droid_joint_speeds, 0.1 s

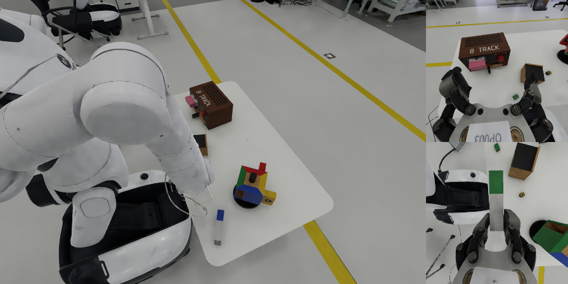R joints 26 -77 -90 -105 -8 -11 -32, 346 -144 183, 4 61 -79, 100 -5 1, 28. L joints 112 -42 -62 -119 53 33 2, 399 239 220, 95 -10 -29, -10 -99 0, 120. Camera 281 -559 865, 24 57 -78, 92 -39 0

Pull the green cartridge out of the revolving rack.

[-0.49, -0.21, 0.19, 0.67, -0.13, -0.28, -0.04, 0.90, 0.00, 0.00, 0.00, 0.00, 0.00, 0.00, 0.00, 0.00]
